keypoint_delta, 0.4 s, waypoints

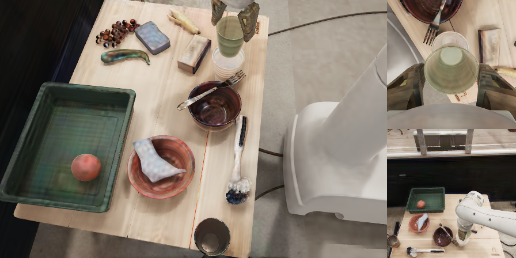R 93 557 565, 0 100 0, -82 0 57, 81. Camera 760, 0 89 46, 100 0 0

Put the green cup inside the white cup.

R499510498489500507511501492
